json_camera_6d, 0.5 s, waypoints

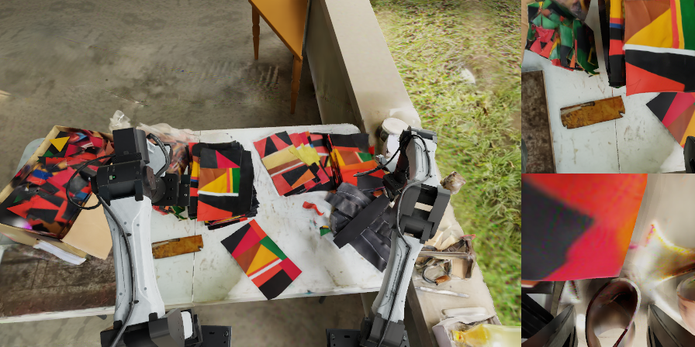R 441 72 1086, 9 69 72, 92 -33 20, 45. L -222 44 779, 1 13 99, 100 0 -1, 98. Camera 970, 0 -56 -83
{"right": {"position": [0.441, 0.072, 1.086], "rotation": [-0.371, -0.650, 0.663, 0.925, -0.325, 0.199], "gripper": 0.045}, "left": {"position": [-0.222, 0.044, 0.779], "rotation": [0.003, -0.992, 0.128, 1.000, 0.001, -0.014], "gripper": 0.098}}

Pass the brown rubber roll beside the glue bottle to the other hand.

{"right": {"position": [0.442, 0.068, 1.089], "rotation": [-0.370, -0.664, 0.650, 0.924, -0.333, 0.186], "gripper": 0.034}, "left": {"position": [-0.222, 0.044, 0.779], "rotation": [0.003, -0.992, 0.128, 1.000, 0.001, -0.014], "gripper": 0.098}}
